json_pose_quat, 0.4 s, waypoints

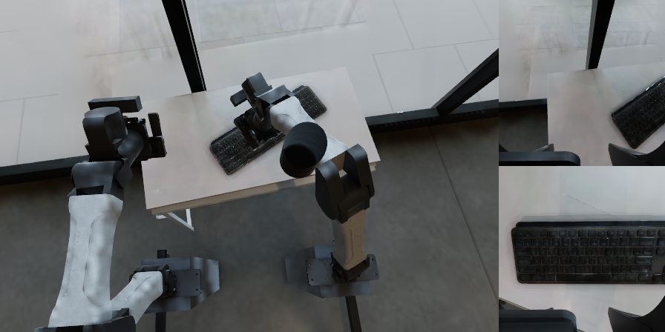R 386 -63 105, 20 15 -97, 51 -86 -3, 73. L 336 240 262, 74 -3 -67, -2 -100 3, 73. Camera 28 9 921, 33 -2 -94, -8 -100 0
{"right": {"position": [0.386, -0.063, 0.105], "rotation": [0.045, -0.957, -0.260, -0.117], "gripper": 0.073}, "left": {"position": [0.336, 0.240, 0.262], "rotation": [0.016, 0.914, -0.003, 0.405], "gripper": 0.073}}

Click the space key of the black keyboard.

{"right": {"position": [0.390, -0.063, 0.109], "rotation": [0.046, -0.955, -0.260, -0.132], "gripper": 0.074}}
